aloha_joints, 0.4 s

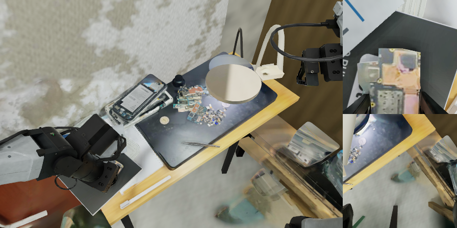R joints -13 76 98 -84 -5 -11, 273 -359 304, 48 -2 -88, -2 -100 1, 98. L joints -46 78 43 -37 -6 -16, 199 126 46, 27 -14 -95, -49 -87 -1, 47. Camera -92 -32 658, 62 -2 -78, -4 -100 0
[-0.808, 1.369, 0.743, -0.653, -0.096, -0.279, 0.47, -0.226, 1.334, 1.714, -1.460, -0.090, -0.189, 1.00]

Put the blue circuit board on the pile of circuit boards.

[-0.812, 1.366, 0.741, -0.653, -0.097, -0.282, 0.69, -0.226, 1.334, 1.714, -1.460, -0.090, -0.189, 1.00]
